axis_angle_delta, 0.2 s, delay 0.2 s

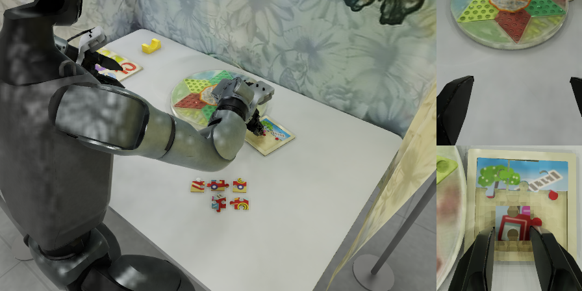R 384 -122 29, 53 -11 -84, -20 -98 1, 28. L 234 187 127, 65 -48 -58, -59 -81 1, 81. Camera -156 -451 579, 55 46 -70, 64 -77 0

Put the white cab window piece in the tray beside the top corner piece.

right position: 1.5 0.5 -0.4; rotation: -0.07 -0.40 -0.92 1.6; gripper: 2.3
left position: 0.0 0.0 0.0; gripper: 8.2
